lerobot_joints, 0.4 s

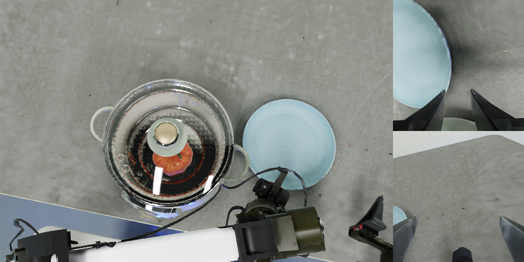R joints -13 8 5 -14 -2 10, 232 -351 118, 93 -18 -32, -25 -95 -17, 88. L joints -70 119 97 -52 -23 39, 219 -109 79, 42 -10 -90, -86 25 -44, 26. Camera 149 3 791, 24 5 -97, 19 -98 0
{"right_j1.pos": -13.5, "right_j2.pos": 8.1, "right_j3.pos": 5.5, "right_j4.pos": -13.9, "right_j5.pos": -2.3, "right_j6.pos": 9.9, "right_grip.pos": 100, "left_j1.pos": -70.3, "left_j2.pos": 118.8, "left_j3.pos": 96.7, "left_j4.pos": -51.9, "left_j5.pos": -22.8, "left_j6.pos": 39.0, "left_grip.pos": 30}

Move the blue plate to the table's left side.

{"right_j1.pos": -13.3, "right_j2.pos": 8.1, "right_j3.pos": 5.7, "right_j4.pos": -13.9, "right_j5.pos": -2.1, "right_j6.pos": 9.9, "right_grip.pos": 100, "left_j1.pos": -70.4, "left_j2.pos": 120.0, "left_j3.pos": 97.4, "left_j4.pos": -50.3, "left_j5.pos": -23.8, "left_j6.pos": 39.9, "left_grip.pos": 31}
